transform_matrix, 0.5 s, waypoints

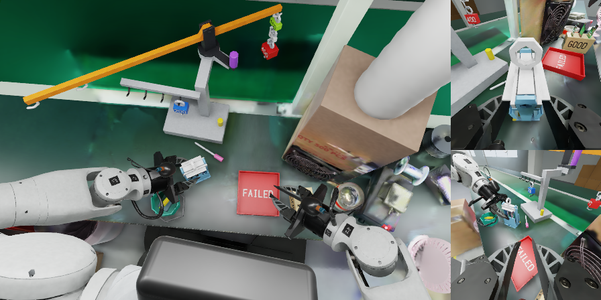R 237 -96 156, 40 75 -53, 88 -47 0, 27. L 270 132 56, 46 -64 -62, -81 -58 0, 50. Camera 107 6 907, 27 5 -96, 20 -98 0
right matrix: 0.250 0.883 0.397 0.237 0.466 -0.469 0.750 -0.096 0.849 -0.002 -0.529 0.156; gripper: 0.027
left matrix: 0.359 -0.813 0.459 0.270 -0.501 -0.583 -0.640 0.132 0.788 0.000 -0.616 0.056; gripper: 0.050

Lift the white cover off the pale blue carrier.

right matrix: 0.249 0.882 0.399 0.238 0.465 -0.470 0.750 -0.096 0.849 -0.001 -0.528 0.157
left matrix: 0.359 -0.816 0.453 0.271 -0.506 -0.578 -0.640 0.131 0.784 0.000 -0.621 0.056; gripper: 0.001
